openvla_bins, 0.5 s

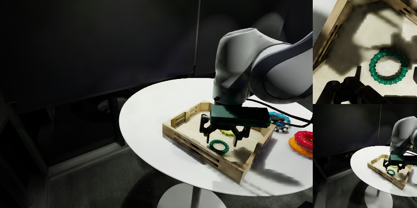R 218 133 516, 6 88 46, -96 -7 26, 81. Camera 396, -4 -88 -48

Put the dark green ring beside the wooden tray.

128 132 130 129 127 129 235
